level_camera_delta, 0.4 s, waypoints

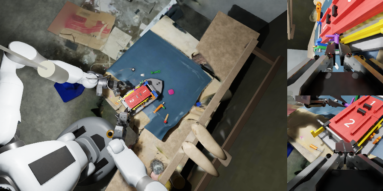R -110 1020 48, 13 63 77, 99 0 -16, 0. L -74 1026 189, 90 42 -10, -43 85 -31, 10. Camera 1087, 0 99 13, 100 0 0

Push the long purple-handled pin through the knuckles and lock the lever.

R500500500 L502500497503499502490
